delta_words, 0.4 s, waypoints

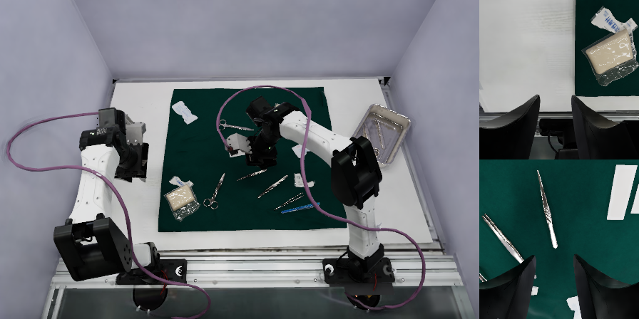R 65 885 494, -36 93 -6, -20 -1 98, 44. L -306 811 401, 0 96 28, 100 0 1, 38. Camera 963, 0 87 49, 100 0 0

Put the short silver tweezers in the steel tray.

R left 30 down 14 near 16 tipnear 2 ccw 10 tipleft 1 open 1 L right 0 tipaway 0 open 1
